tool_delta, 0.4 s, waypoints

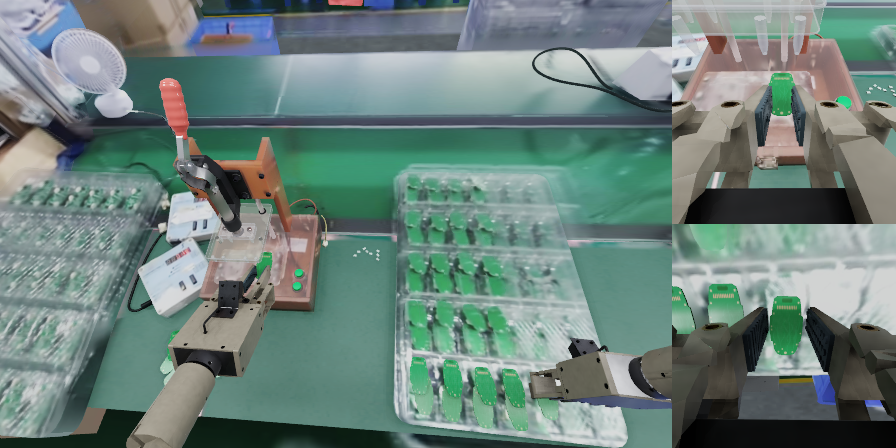R 288 526 34, 1 100 0, 99 -1 -12, 31. L -155 465 203, 7 57 82, 100 0 -8, 16. Camera 561, -5 84 54, 100 5 0

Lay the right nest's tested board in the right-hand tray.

R500500500500500500499 L500500500500500500484
